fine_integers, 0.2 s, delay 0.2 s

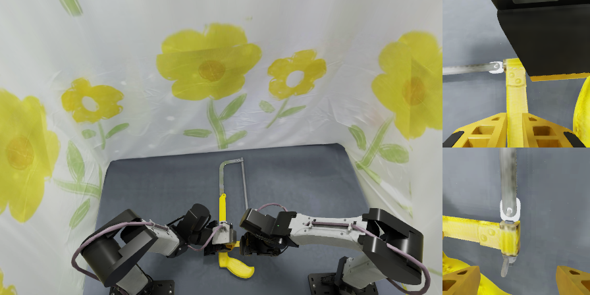R 113 -49 34, -1 26 -96, 0 -96 -26, 57. L 142 24 30, -4 -83 -56, -100 6 -2, 10. Camera -107 47 950, 57 0 -82, -4 -100 -2
11300,-4924,3403,-28741,39,99,5674,14215,2420,3049,15688,-16822,8605,1038

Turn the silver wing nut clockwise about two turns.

11207,-5894,3282,-28758,-41,177,5695,14006,4142,623,16736,-17061,7929,1042
